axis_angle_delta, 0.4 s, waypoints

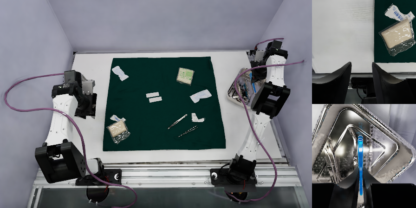R 501 -500 58, 33 -1 -94, 0 -100 1, 6. L 242 346 152, 28 0 -96, 0 -100 0, 38. Camera -161 42 963, 49 0 -87, -1 -100 0

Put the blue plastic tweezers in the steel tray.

right position: -0.7 0.0 -3.7; rotation: 0.33 0.95 0.00 1.7; gripper: 0.0
left position: 0.0 0.0 0.0; rotation: -0.01 0.99 -0.12 0.1; gripper: 3.8
